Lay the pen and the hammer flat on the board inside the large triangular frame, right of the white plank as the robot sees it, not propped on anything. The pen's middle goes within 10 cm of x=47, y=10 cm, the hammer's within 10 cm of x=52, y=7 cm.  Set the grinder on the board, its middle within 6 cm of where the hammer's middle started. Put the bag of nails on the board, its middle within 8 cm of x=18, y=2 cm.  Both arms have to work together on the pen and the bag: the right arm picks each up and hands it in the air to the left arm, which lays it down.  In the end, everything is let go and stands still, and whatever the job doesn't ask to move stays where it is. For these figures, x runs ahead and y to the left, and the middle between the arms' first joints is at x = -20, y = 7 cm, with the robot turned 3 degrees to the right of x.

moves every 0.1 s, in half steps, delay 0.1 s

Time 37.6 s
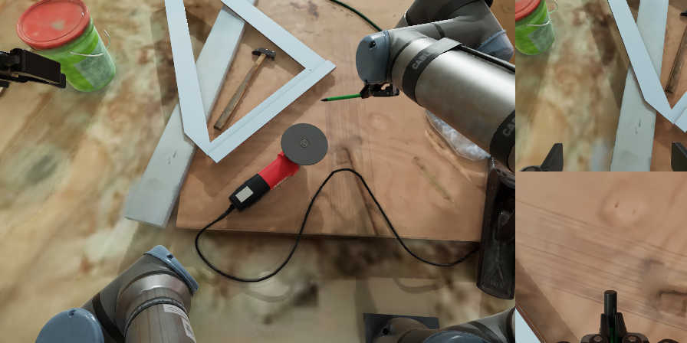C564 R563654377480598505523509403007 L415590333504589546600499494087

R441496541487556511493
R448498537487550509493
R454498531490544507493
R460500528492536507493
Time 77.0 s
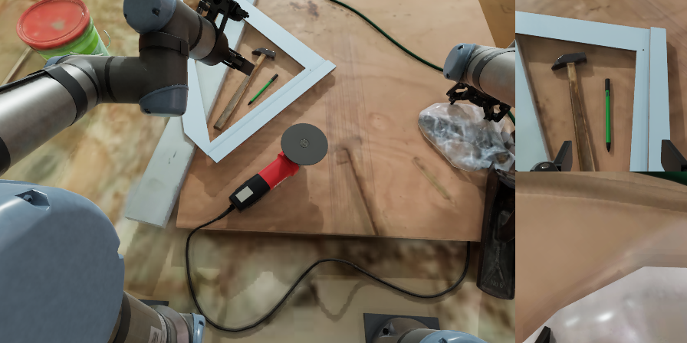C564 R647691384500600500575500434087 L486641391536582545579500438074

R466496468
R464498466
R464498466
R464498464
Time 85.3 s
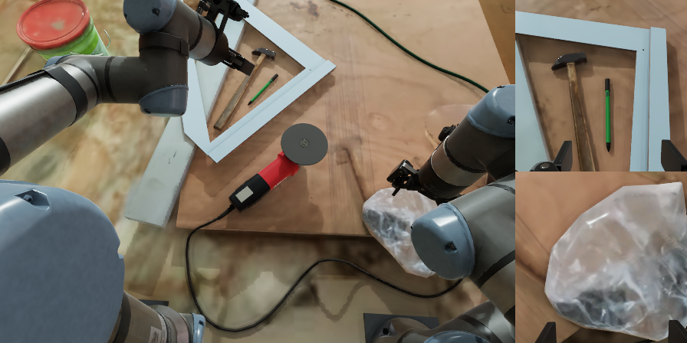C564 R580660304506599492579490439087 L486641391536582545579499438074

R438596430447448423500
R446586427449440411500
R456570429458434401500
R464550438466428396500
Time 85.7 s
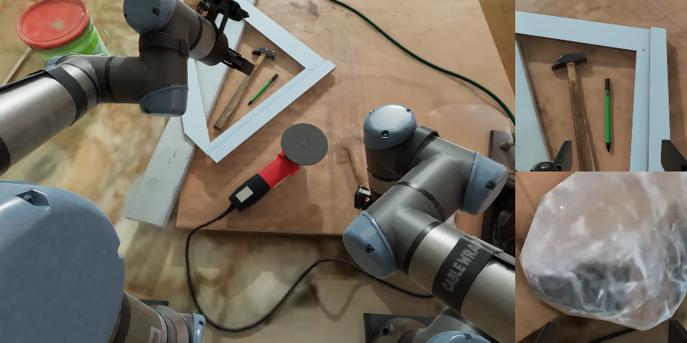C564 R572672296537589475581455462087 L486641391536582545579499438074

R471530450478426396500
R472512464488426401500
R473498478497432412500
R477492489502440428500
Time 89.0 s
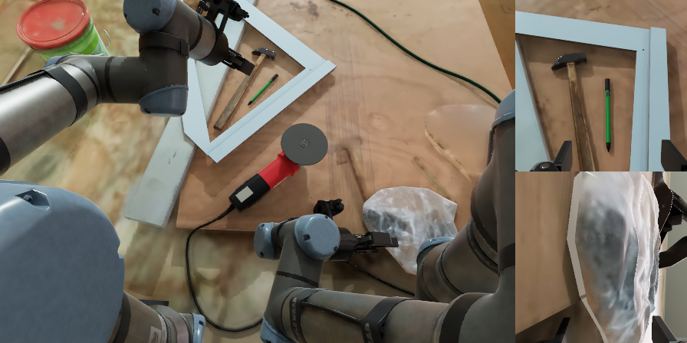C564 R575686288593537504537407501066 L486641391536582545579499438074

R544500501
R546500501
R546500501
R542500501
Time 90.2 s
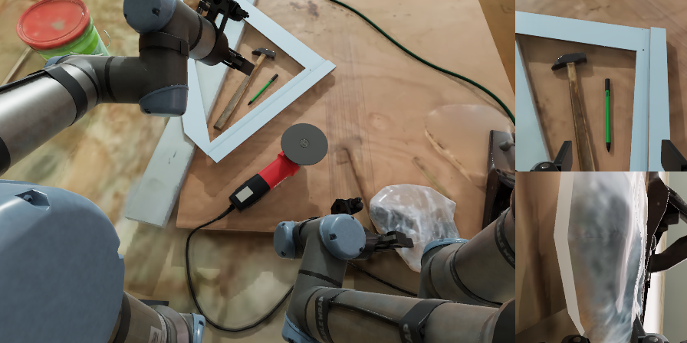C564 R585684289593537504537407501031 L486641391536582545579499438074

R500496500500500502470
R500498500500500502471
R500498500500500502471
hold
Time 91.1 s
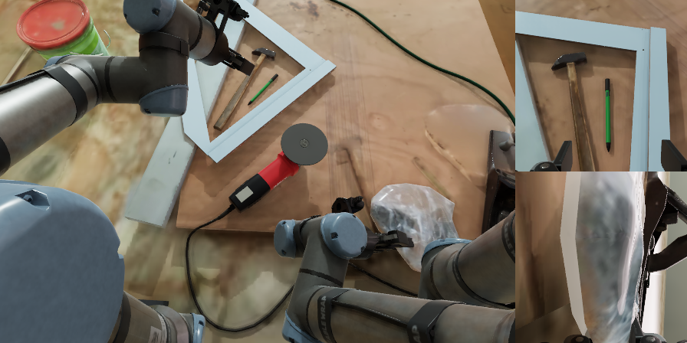C564 R585683289593538504538407501028 L486641391536582545579499438074

R501438512
R500412526500500500473
R501392556500500500476
R503380582500500500479
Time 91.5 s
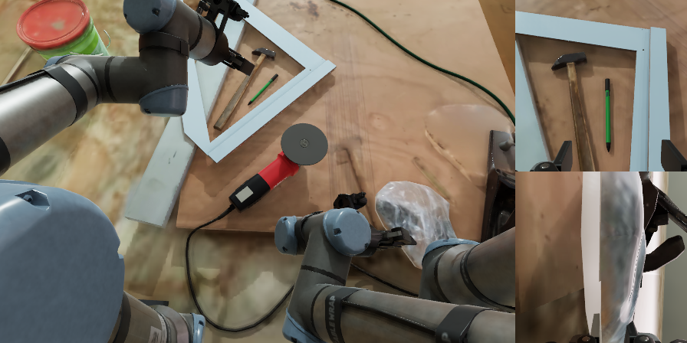C564 R585677290593538504538407501020 L486641391536582545579499438074

R506380597500500500481
R508382605500500500483
R506400593500500500483
R505418578500500500483
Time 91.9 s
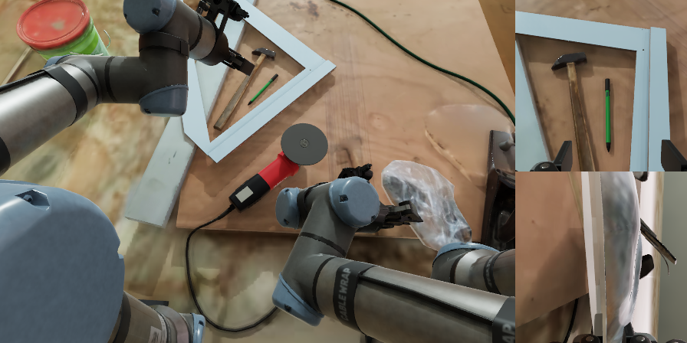C564 R585663300593538504538407501017 L486641391536582545579499438074

R503444552
R502466532
R501480518
R499490510
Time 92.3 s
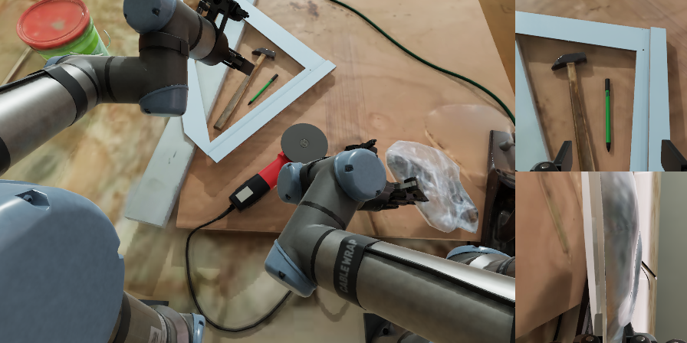C564 R586655308593538504538407501017 L486641391536582545579499438074

R500494504
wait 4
R502498504
R505494512502496496490
R512490527506492492490
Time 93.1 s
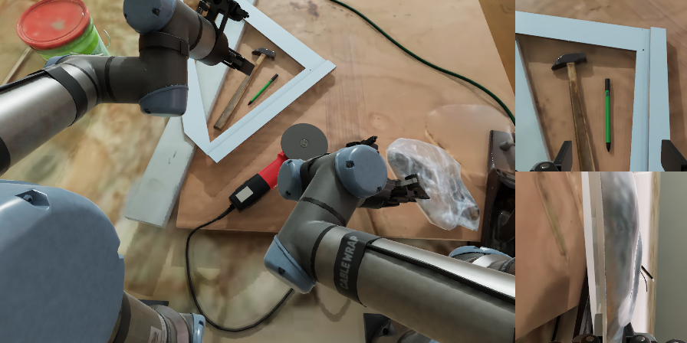C564 R586654308593538504538407501017 L486641391536582545579499438074

R519482543511488489490
R526474564517482485490
R533464580519476483490
R536456598523470479490
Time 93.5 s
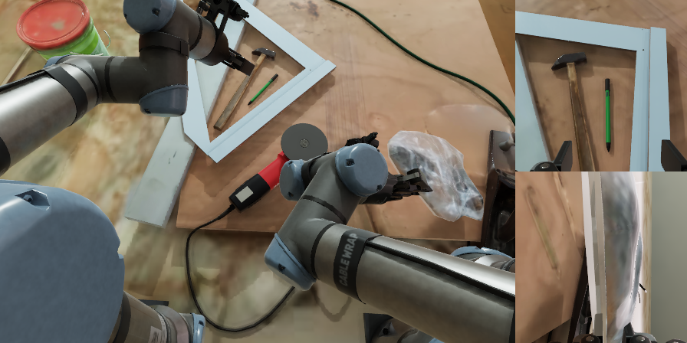C564 R588652313594534510534406499017 L486641391536582545579499438074

R535450612525464478490
R532444626530460476490
R526440636530454476490
R517438645532448476490
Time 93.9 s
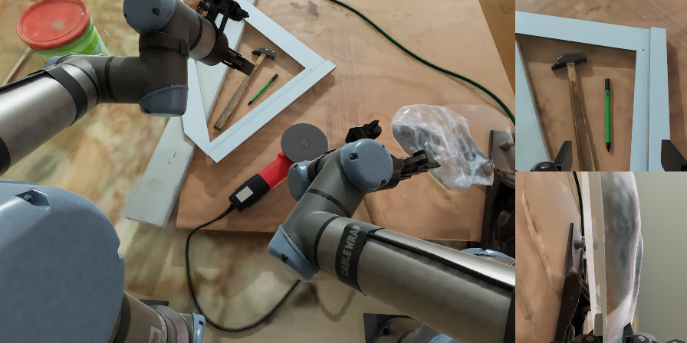C564 R593646326594523526526404493017 L486641391536582545579499438074

R505438651529442478490
R493442654529438480490
R479448653525434482490
R467456648523432485490
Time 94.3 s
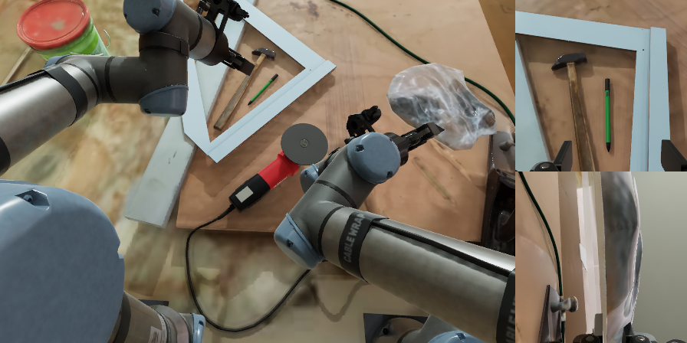C564 R594639344586510549519403486017 L486641391536582545579499438074

R453466641519430489490
R440476633516428493490
R428488622512426495490
R419500611508426498490
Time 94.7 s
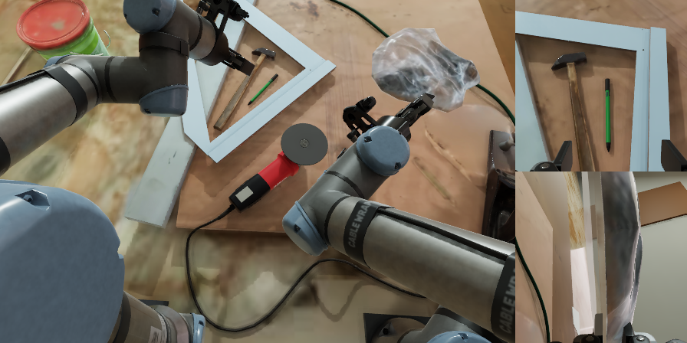C564 R589633362569500573518403482016 L486641391536582545579499438074

R412512599504428502490
R409522583500430504490
R408532568496432508490
R409538553491436509490
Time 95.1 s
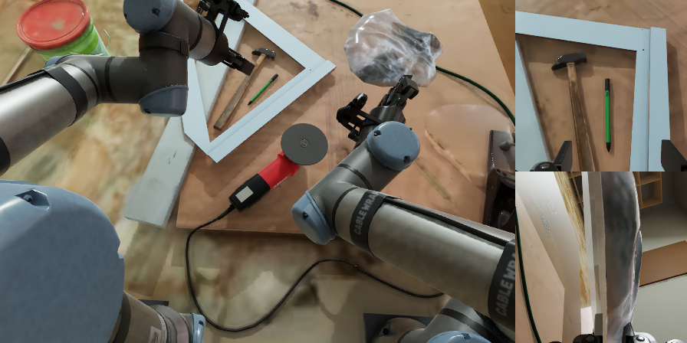C564 R579634374544497590523404486016 L486641391536582545579499438074

R413542539489440511490
R418544527489446511490
R425544517487452511490
R433542510487458511490
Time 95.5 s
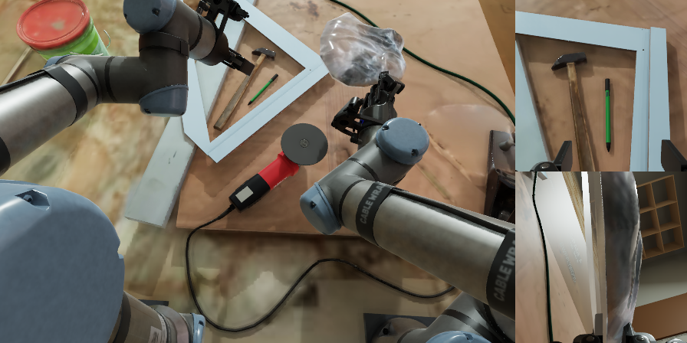C564 R568638380520502598529404496016 L486641391536582545579499438074

R444538503489464511490
R456532499489472509490
R468524498494480508490
R480516499496488504490
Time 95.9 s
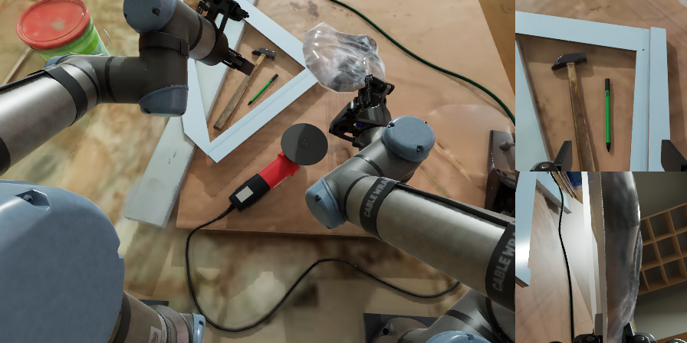C564 R561642381504507600533406505016 L486641391536582545579499438074

R490510499498494502490
R496506500
R498506498
R500504498
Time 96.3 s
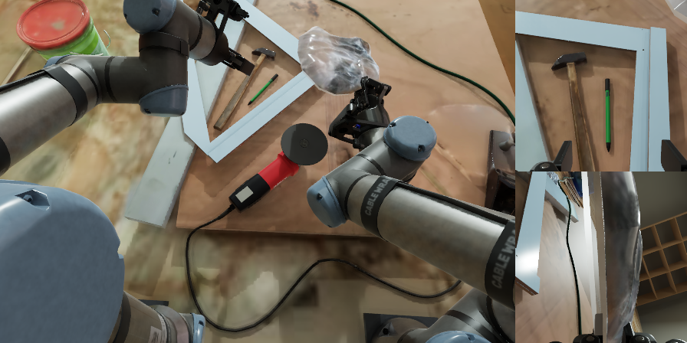C564 R559643381500508600534406508016 L486641391536582545579499438074

R500504498
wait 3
L508504498496500498500
L526512494487500487500
L555524485470502474500
L586530477451502457500
L614528467432500440500
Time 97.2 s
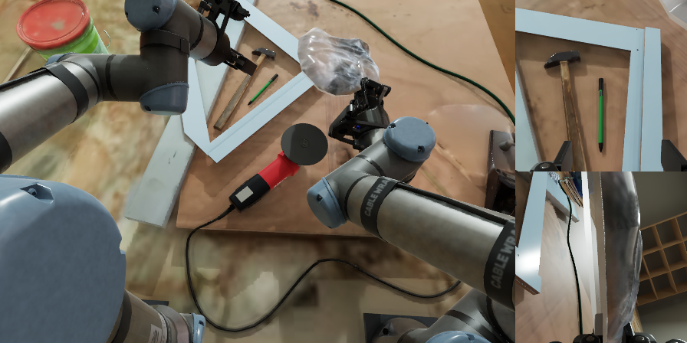C564 R559644381500508600534406508016 L489642390540583540578493438074

L633516462414496427500
L640494464401492416500
L638468472393486411500
L627444490389480411500
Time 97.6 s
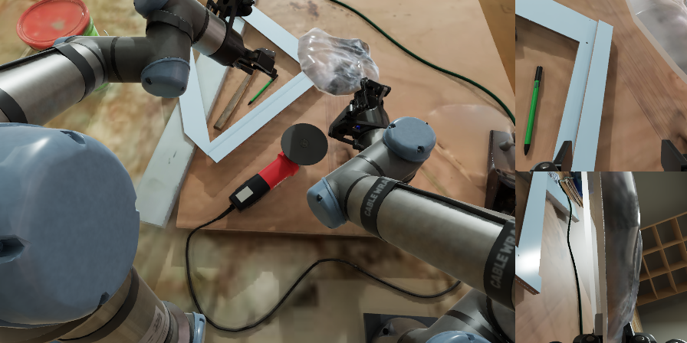C564 R559644381500508600534406508016 L504645386562577514571452448074

L610426509391474415500
L589420525400472424500
L566424536414474437500
L544440537435478452500
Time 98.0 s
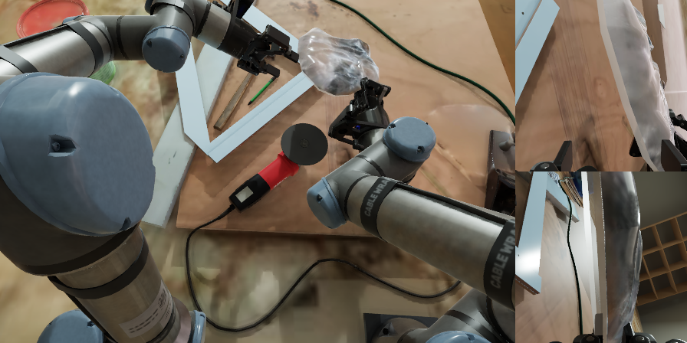C564 R559644381500508600534406508016 L518638385586551491549414484074

L526460530458486469500
L513476521475490482500
L505488512487494491500
L502494506494498496500
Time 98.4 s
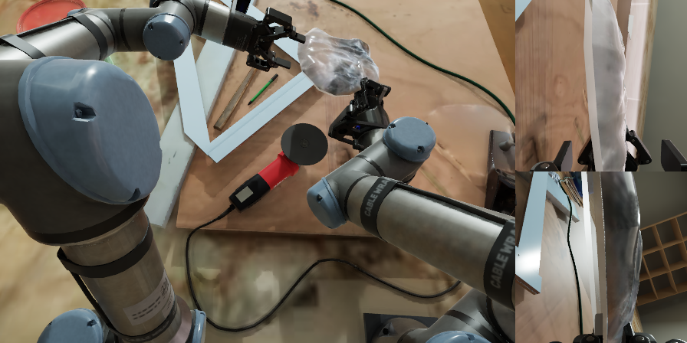C564 R559644381500508600534406508016 L523632389593535489536407506074

L500498504
hold
hold
hold
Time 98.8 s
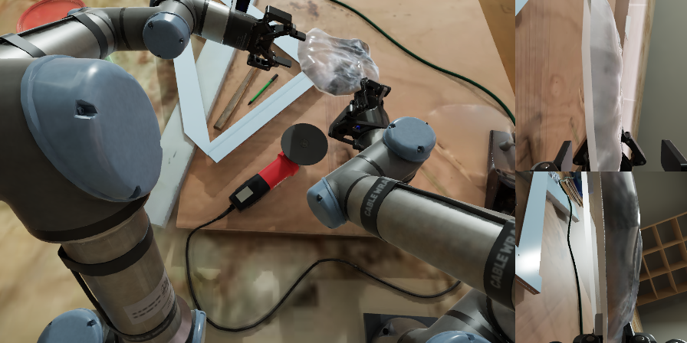C564 R559644381500508600534406508016 L523631389594533489534406508074

hold
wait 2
L510504499
L520508497
L526508496
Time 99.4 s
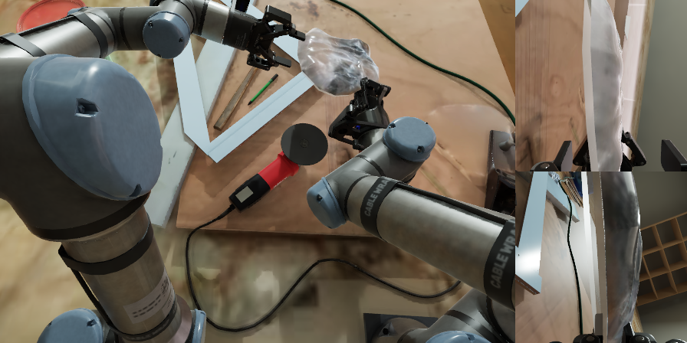C564 R559644381500508600534406508016 L523631390594533489534406508074

L530512494498500500489
L530512494498500500489
L530512494498500500489
L530510494
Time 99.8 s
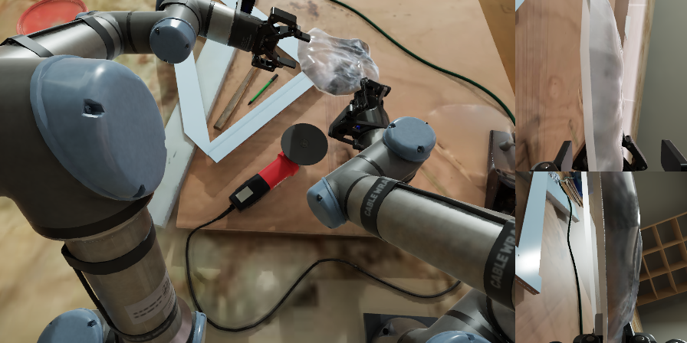C564 R559644381500508600534406508016 L526632389594533489534406508069

L528510494
L526510494
L522508495
L520508495
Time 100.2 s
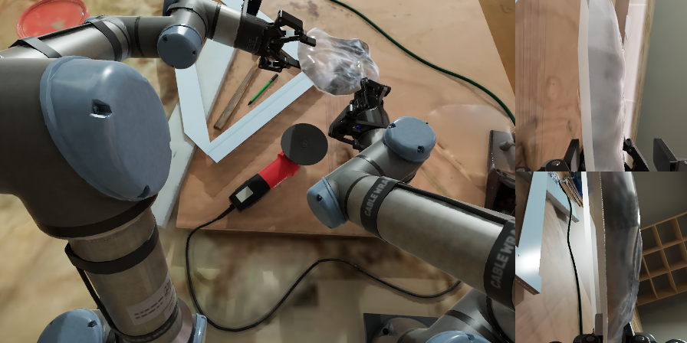C564 R559644381500508600534406508016 L529633389594533489534406509063

L518508495
L518506495
L516506495
L514506495
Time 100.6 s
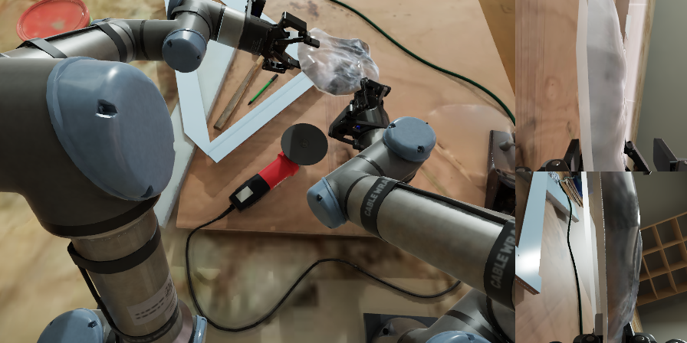C564 R559644381500508600534406508016 L531634389594533489534406509063

L512506495
L512504497
L510504497
L510504497
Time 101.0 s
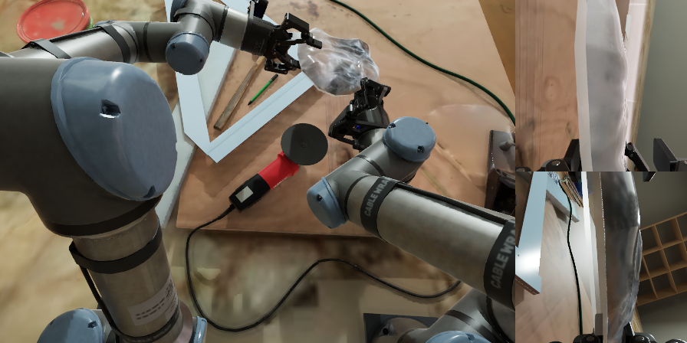C564 R559644381500508600534406508016 L532635389594533489534406509063

L510504497
L510504497
L510504497
L510504497
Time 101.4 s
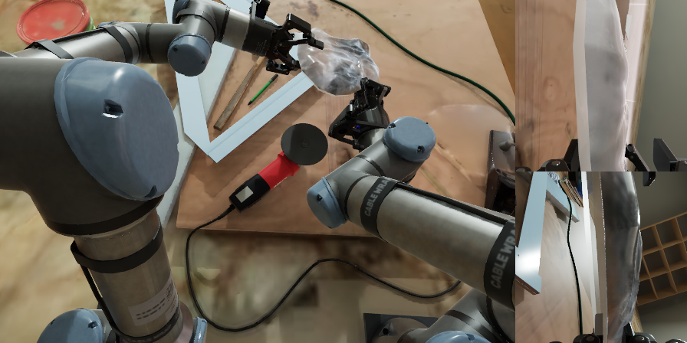C564 R559644381500508600534406508016 L533635389594533489534406509063

L510504497
L510504495
L510504495
L510504495
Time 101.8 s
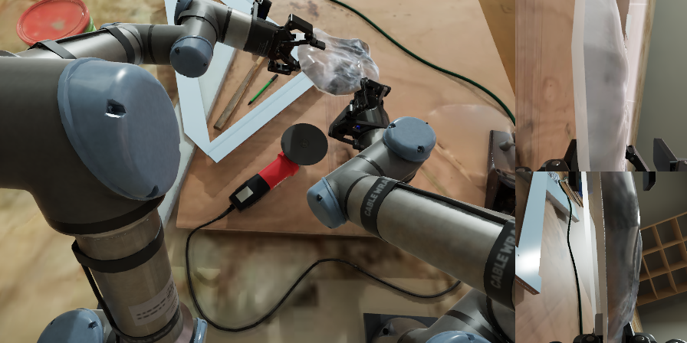C564 R559644381500508600534406508016 L534635388594533489534406509063

L508504496500500500460
L506502496500500500460
L504502498500500500460
L502502498
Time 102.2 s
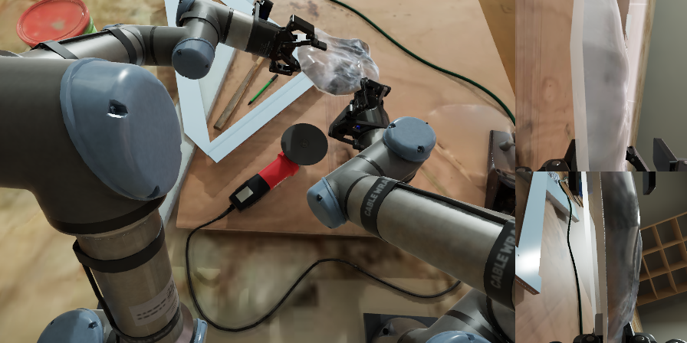C564 R559644381500508600534406508016 L535636388594533489534406509056

L502502496500500500460
L502500496500500500465
L502500496500500500475
L502500496500500500476
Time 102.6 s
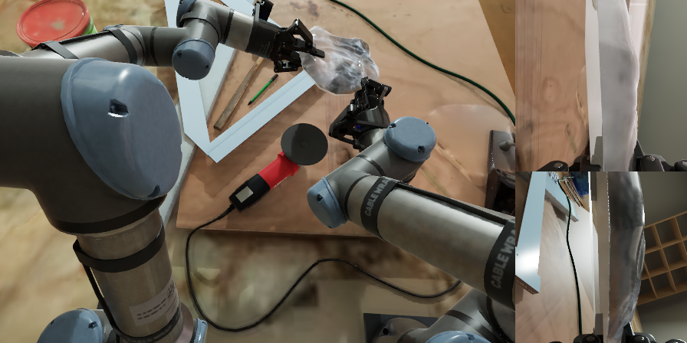C564 R559644381500508600534406508016 L535636388594533489534406509023

L502498498500500500478
L502498498500500500478
L502498498500500500478
hold
L502498498
L502498496
L502498496
L502498496
L502498496
L502498498
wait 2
L502498498
L502498498
L502498498
R498500500500498500534 L502498496
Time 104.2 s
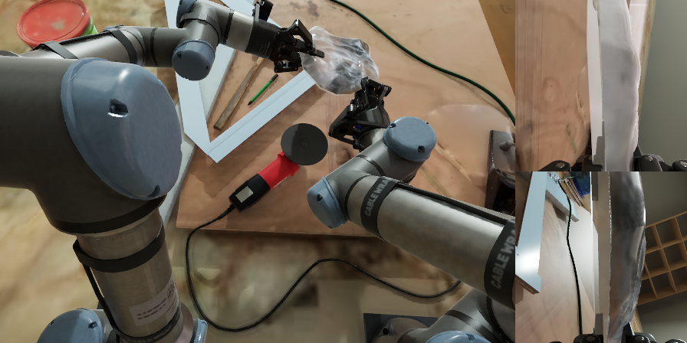C564 R559644381500508600534406508016 L535636388594533489534406509022

R498500500500498500534 L502498496
R498500500500498500534 L502498498
R498500500500500500534 L502498498
R500500500500500500529
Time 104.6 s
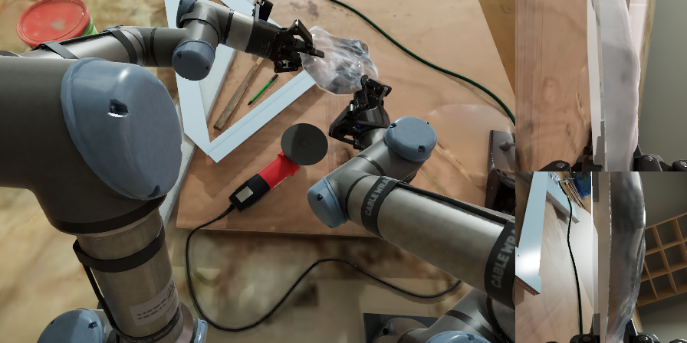C564 R559644381499508600534406508028 L535636388594533489534406509021

R502500500500500500514
hold
hold
hold
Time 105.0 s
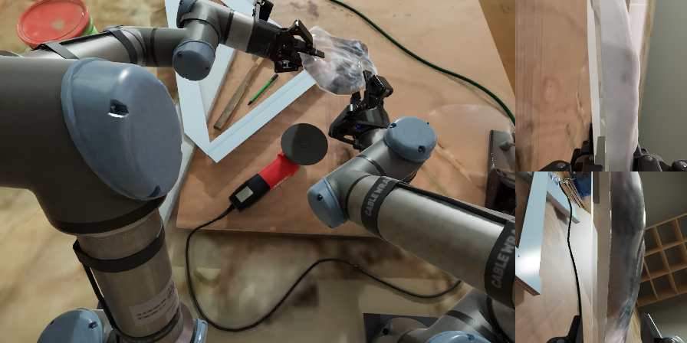C564 R559644381499508600534406508050 L535636388594533489534406509021

hold
hold
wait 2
R501500488500502500511
R499498476500502500511
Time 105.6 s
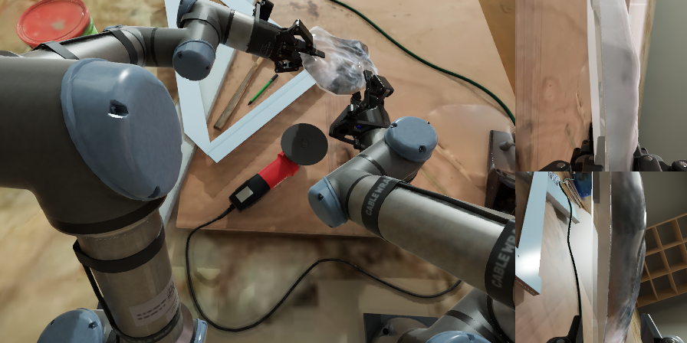C564 R559644381499508600534406508050 L536636388594533489534406509021

R500500474498500500511
R498498466498500500536
R498496462498500500530
R499494458500500500525
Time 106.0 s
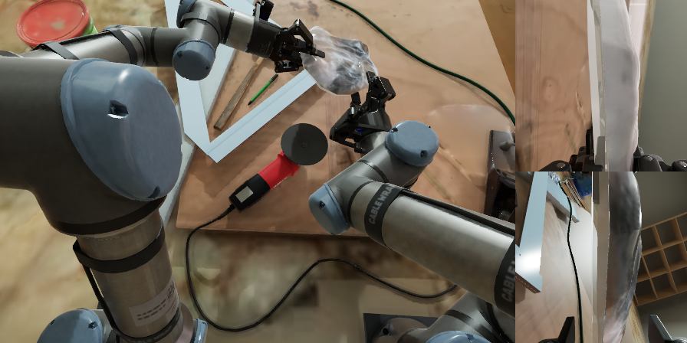C564 R559643378500509600534406508061 L536636388594533489534406509021

R499494454500500500525
R499492454500500500515
R500494460
R501466458
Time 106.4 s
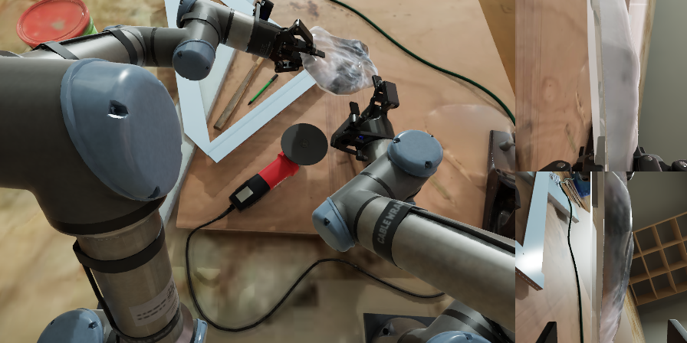C564 R559642373500508600534406508086 L536636388594533489534406509021

R501438458
R498430462
R500430468
R497448478
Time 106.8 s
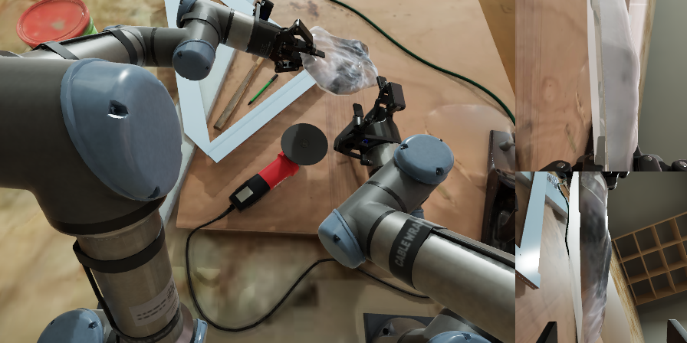C564 R559637368500509600534406508086 L536636388594533489534406509021

R499466486
R498482492
R498492496
R498496500
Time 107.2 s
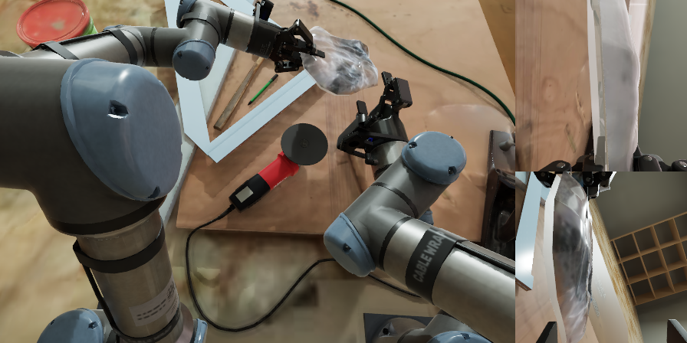C564 R559632366500509600534406508086 L536636388594533489534406509021

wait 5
R500498500
R504494502502504502500
R514484507506510502500
R523474513510516505500
R533462518513524509500
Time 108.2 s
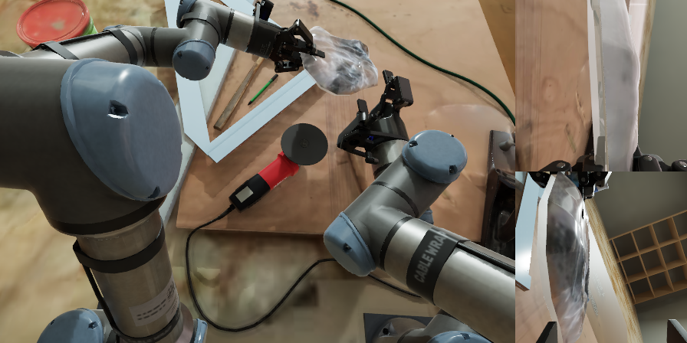C564 R560630366501508600535407507086 L536636388594533489534406509021

R545454521517530511500
R557446522521538515500
R567440518523544517500
R575440513525552522500
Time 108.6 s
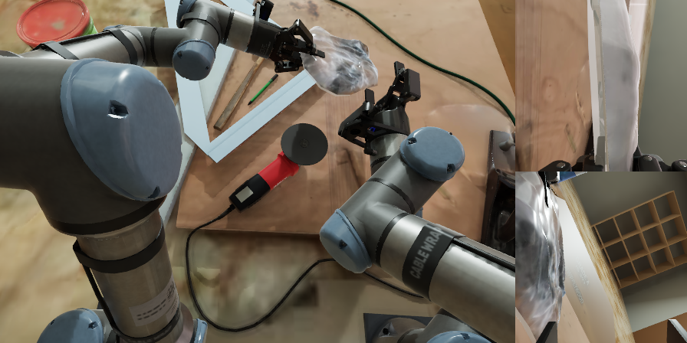C564 R565625369513501599539408496086 L536636388594533489534406509021

R582442505526558528500
R587450493526562532500
R589462483524566538500
R588476471521570543500
